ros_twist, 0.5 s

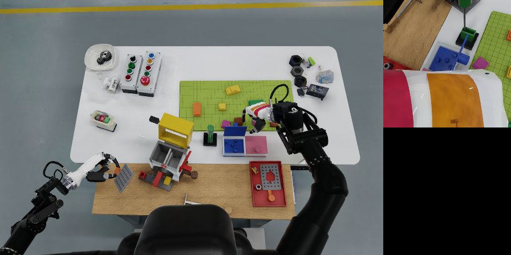R 510 -218 127, -35 53 -77, 90 42 -12, 49, tips -72 105 182, -80 179 201, -69 120 145, -87 120 134, -108 124 127. L 317 255 158, -14 -97 -21, 96 -8 -28, 23, tips -1 142 170, 5 190 183, 17 144 132, 32 153 122, 53 161 116. Camera 19 -29 1207, 41 2 -91, 2 -100 -2

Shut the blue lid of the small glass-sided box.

right_twist: {linear: {x: -0.006, y: 0.000, z: -0.018}, angular: {x: -0.01, y: 0.01, z: -0.01}}
right_gripper: {position: 0.055}
right_thumb: {thumb_x: 0.000, thumb_y: 0.000, thumb_z: 0.000}
right_index: {index_x: 0.000, index_y: 0.000, index_z: 0.000}
right_middle: {middle_x: 0.000, middle_y: 0.000, middle_z: 0.000}
right_ring: {ring_x: 0.000, ring_y: 0.000, ring_z: 0.000}
right_little: {little_x: 0.000, little_y: 0.000, little_z: 0.000}
left_twist: {linear: {x: -0.002, y: -0.005, z: 0.011}, angular: {x: -0.09, y: 0.02, z: 0.00}}
left_gripper: {position: 0.007}
left_thumb: {thumb_x: 0.000, thumb_y: 0.000, thumb_z: 0.000}
left_index: {index_x: 0.000, index_y: 0.000, index_z: 0.000}
left_middle: {middle_x: 0.000, middle_y: 0.000, middle_z: 0.000}
left_ring: {ring_x: 0.000, ring_y: 0.000, ring_z: 0.000}
left_little: {little_x: 0.000, little_y: 0.000, little_z: 0.000}
